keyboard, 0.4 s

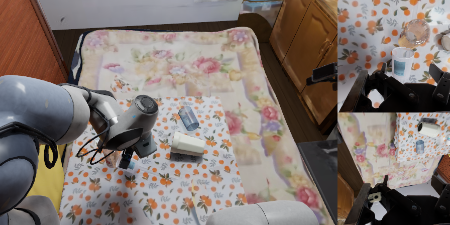R 424 500 496, -29 85 43, -96 -29 -7, 88. L -163 850 467, -30 95 6, 16 -1 99, 88. Camera 958, 0 78 62, 100 0 0

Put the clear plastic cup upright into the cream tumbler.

L> a3 f20 x1
